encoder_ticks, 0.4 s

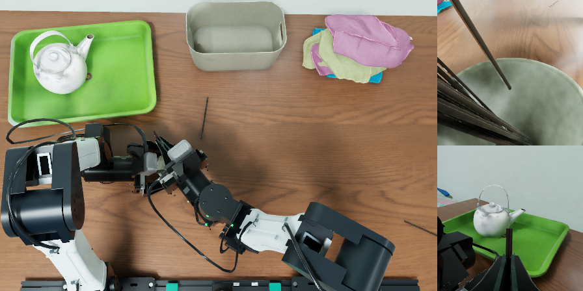R joints 60 107 39 70 21 -1, 294 130 192, 78 62 3, 62 -79 1, 3. L joints 6 114 48 -37 76 103, 274 118 63, 6 -97 -23, -100 -6 0, 66. Camera 44 39 904, 33 -3 -94, -1 -100 3
2734,3269,2496,2843,2290,2032,3,2112,3351,2595,1631,2918,3222,66

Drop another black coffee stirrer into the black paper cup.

2745,3370,2454,3013,2306,2027,0,2112,3351,2595,1631,2918,3222,65
